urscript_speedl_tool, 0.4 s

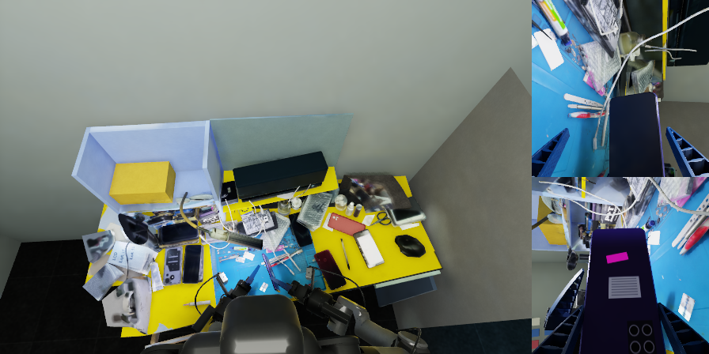R 32 1230 213, -84 24 48, 27 96 -2, 73. L -50 1239 247, 50 29 82, 24 -95 19, 95. Camera 1348, 0 87 49, 100 1 0

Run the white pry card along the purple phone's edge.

speedl(in_tool([0.021, 0.030, -0.033, -0.09, -0.14, -0.50]), a=5) # right
rq_move(108) # right
speedl(in_tool([0.032, -0.019, 0.023, 0.16, -0.09, 0.45]), a=5) # left
rq_move(118) # left
